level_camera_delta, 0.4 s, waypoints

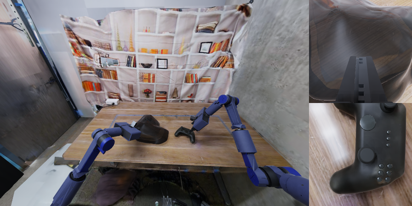R 266 533 517, -36 91 19, 47 1 88, 82. L -116 522 489, 50 58 65, 80 -1 -61, 0. Base. Camera 661, 0 54 84, 100 1 0

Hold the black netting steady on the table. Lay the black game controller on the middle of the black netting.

R500500500500500500500 L500500500 B519504500
